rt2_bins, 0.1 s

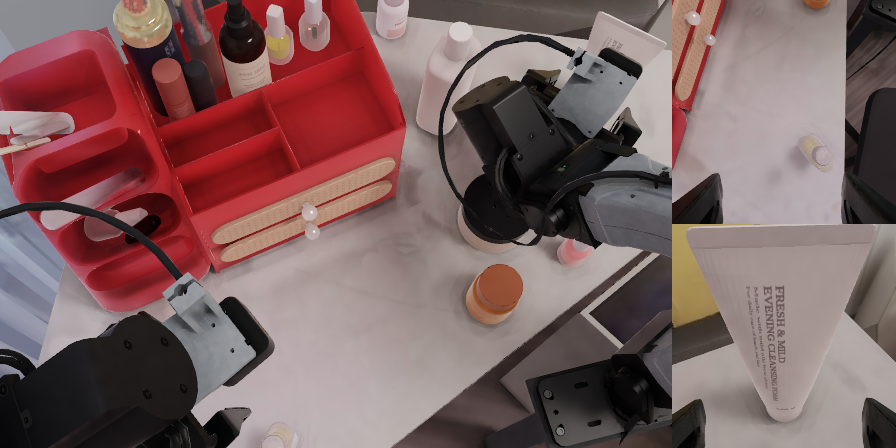R 297 -331 106, 62 -68 -40, -74 -67 0, 79. L 66 94 254, 22 -49 -84, -89 -45 2, 60. Camera -39 24 829, 34 -8 -94, -23 -97 0

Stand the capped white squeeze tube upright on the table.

0 128 128 128 128 128 128 50 128 129 128 128 128 128 98
